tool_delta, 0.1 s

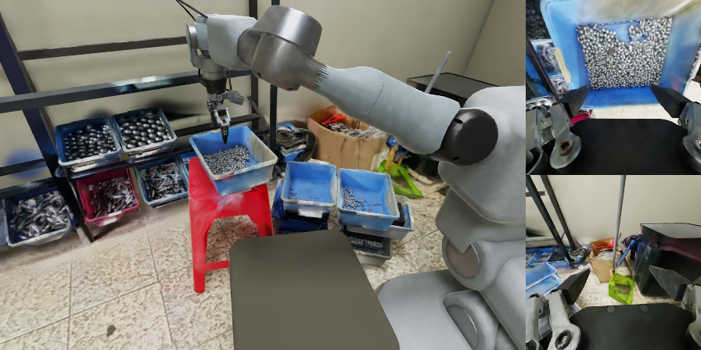R 821 461 971, -41 28 87, 91 0 42, 101. L -135 439 811, 0 100 0, 40 0 -92, 101. Camera 984, 0 59 81, 100 0 0

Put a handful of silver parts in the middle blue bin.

L504502503500500498485
